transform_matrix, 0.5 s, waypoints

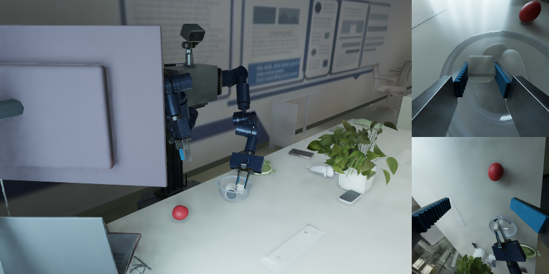R 506 -407 272, 36 -2 -93, -87 36 -35, 92. L 575 -122 62, 32 -71 -63, -92 -40 -1, 34. Base. Camera 1390 -1148 783, -67 65 -34, 70 72 0
right matrix: -0.338 -0.868 0.364 0.506 -0.935 0.355 -0.020 -0.407 -0.111 -0.347 -0.931 0.272; gripper: 0.092
left matrix: 0.250 -0.915 0.316 0.575 -0.581 -0.403 -0.707 -0.122 0.774 -0.007 -0.633 0.062; gripper: 0.034
base: 0.000 0.000 0.000

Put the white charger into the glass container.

right matrix: -0.340 -0.867 0.364 0.506 -0.934 0.357 -0.021 -0.407 -0.111 -0.347 -0.931 0.272
left matrix: 0.250 -0.915 0.316 0.576 -0.576 -0.403 -0.711 -0.123 0.779 -0.005 -0.628 0.044; gripper: 0.048
